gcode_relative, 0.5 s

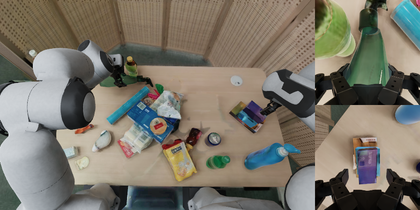R 419 -500 201, 0 -1 -100, -70 72 0, 72. L 630 204 37, 5 -36 -93, -99 -15 0, 63. Camera 119 -13 920, 37 2 -93, 4 -100 0

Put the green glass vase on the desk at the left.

T1 G91 G1 X0.0 Y0.0 Z0.0 A0.0 B0.0 C0.0 S72.1
T2 G91 G1 X-28.1 Y16.9 Z51.3 A0.1 B0.2 C5.6 S24.0
